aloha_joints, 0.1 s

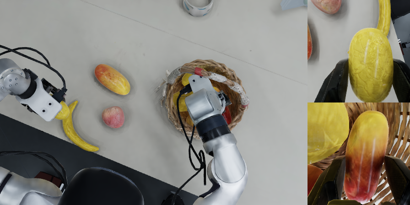R joints -93 -31 74 33 63 79 1, 371 -131 38, 32 -22 -92, 68 -62 39, 41. L joints -25 105 -29 2 -31 -27 -74, 199 244 99, -3 -39 -92, -94 33 -11, 43. Camera 113 -51 921, 22 9 -97, 37 -93 0
[-0.442, 1.838, -0.504, 0.032, -0.535, -0.480, -1.298, 0.52, -1.630, -0.539, 1.291, 0.582, 1.096, 1.387, 0.022, 0.51]

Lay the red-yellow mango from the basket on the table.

[-0.442, 1.838, -0.504, 0.032, -0.535, -0.480, -1.298, 0.00, -1.631, -0.543, 1.289, 0.577, 1.101, 1.392, 0.019, 0.00]
